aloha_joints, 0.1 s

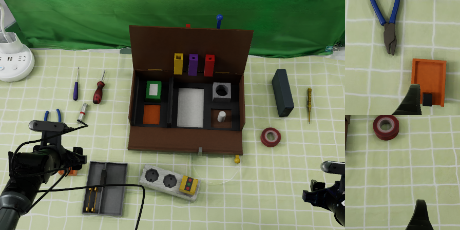R joints -16 55 -37 16 42 -24, 248 -328 176, 57 1 -82, 1 -100 -1, 47. L joints -2 76 -44 4 37 -3, 299 307 117, 42 3 -91, 3 -100 -2, 67. Camera 11 9 1027, 42 3 -91, 7 -100 0
[-0.032, 1.318, -0.771, 0.066, 0.646, -0.053, 0.67, -0.275, 0.964, -0.651, 0.271, 0.741, -0.413, 0.47]

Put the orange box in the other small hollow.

[0.044, 1.294, -0.696, -0.006, 0.576, 0.069, 0.68, -0.274, 0.973, -0.651, 0.269, 0.740, -0.409, 0.49]
